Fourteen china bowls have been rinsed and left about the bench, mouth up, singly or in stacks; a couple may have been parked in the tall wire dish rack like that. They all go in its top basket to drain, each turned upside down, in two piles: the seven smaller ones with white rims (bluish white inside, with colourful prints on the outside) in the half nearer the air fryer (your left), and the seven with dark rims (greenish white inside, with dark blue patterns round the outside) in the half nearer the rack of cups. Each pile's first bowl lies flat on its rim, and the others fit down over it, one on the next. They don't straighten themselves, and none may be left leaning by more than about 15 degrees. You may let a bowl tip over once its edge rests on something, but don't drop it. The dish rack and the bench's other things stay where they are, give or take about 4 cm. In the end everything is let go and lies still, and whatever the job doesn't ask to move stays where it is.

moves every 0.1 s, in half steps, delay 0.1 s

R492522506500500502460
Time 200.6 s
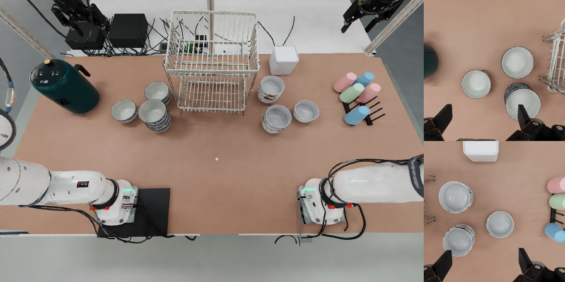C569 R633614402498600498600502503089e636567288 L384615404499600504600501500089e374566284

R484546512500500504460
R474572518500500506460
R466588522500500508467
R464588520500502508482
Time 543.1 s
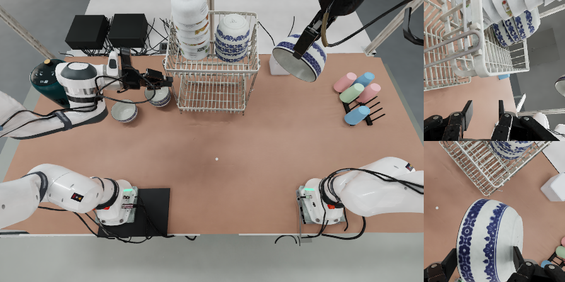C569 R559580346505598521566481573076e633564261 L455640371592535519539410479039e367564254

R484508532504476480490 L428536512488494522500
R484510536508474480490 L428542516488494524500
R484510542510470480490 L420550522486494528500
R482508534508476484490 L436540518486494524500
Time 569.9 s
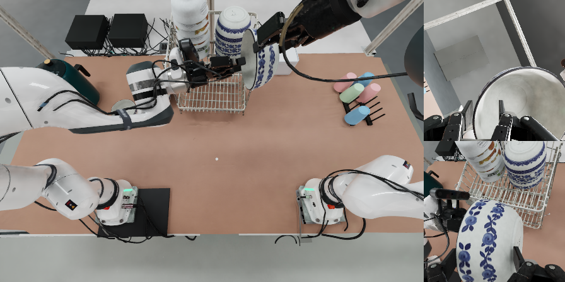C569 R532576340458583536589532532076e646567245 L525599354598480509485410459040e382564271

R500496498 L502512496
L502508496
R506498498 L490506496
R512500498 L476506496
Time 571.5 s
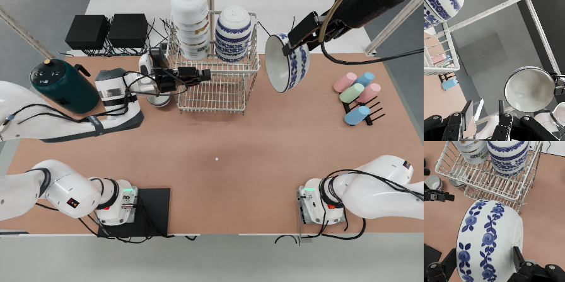C569 R551577339471592526590517541076e647567247 L495616357599498512503408461040e371563260

R512500504490476478490 L426528512488498518500
R510498508492476478490 L424528512488498518500
R510498510494474476490 L422532512488498520500
R512498508494472472490 L414538514488498522500
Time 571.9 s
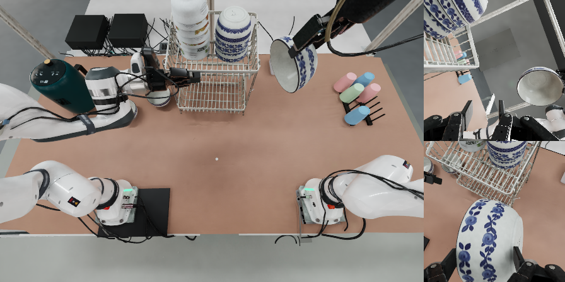C569 R555578340479595521587509549076e645565251 L485623361599509513513408464040e370563257

R506496506494476478490 L428528510490498518500
R504496510494476476490 L426530512490496518500
R502496512494474476490 L424534510490496520500
R506498514494472472490 L416540514488496522500
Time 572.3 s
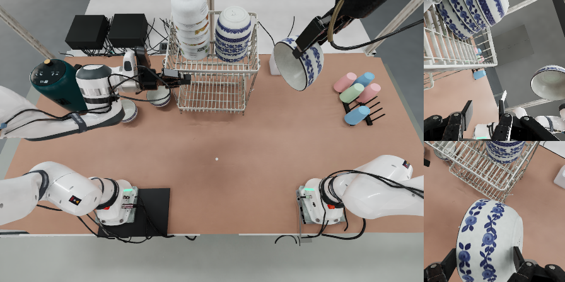C569 R558578341488597519583499556076e641565256 L476629364597520514524409467040e368564256

R500498512494476478490 L428528510488496518500
R496498514496476478490 L426530512488496518500
R494498516498474476490 L424532510488496520500
R496498518500472472490 L416540514488496522500
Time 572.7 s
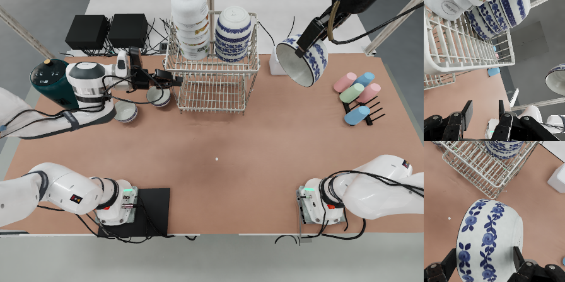C569 R560579344495598518578493562076e638564260 L467635367595529515532410470040e368564255

R492498512498476476490 L430530510490496518500
R488498516500474478490 L428532510490496518500
R488498520500472478490 L426536510488496520500
R490500524502470476490 L418542514486494524500
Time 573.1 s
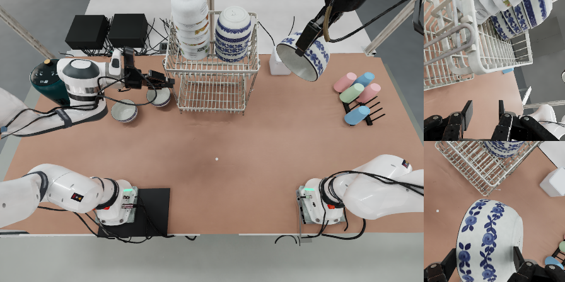C569 R561579347504598520571483569076e634564263 L457641370591539515542413473040e368564255

R490500516500476480490 L430534512488494518500
R486500520504474480490 L432538518488494520500
R484500524506472480490 L430544522488496522500
R482500528508470478490 L424554528486496526500
